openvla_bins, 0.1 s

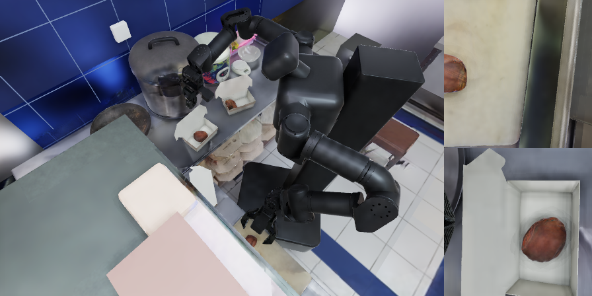R -171 -230 1320, -13 44 89, -62 66 -42, 0. L 132 393 1033, -30 79 54, -78 -53 33, 95. Camera 1194, 0 -53 -84

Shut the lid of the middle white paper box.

127 127 130 128 128 128 0 128 128 128 128 128 128 255
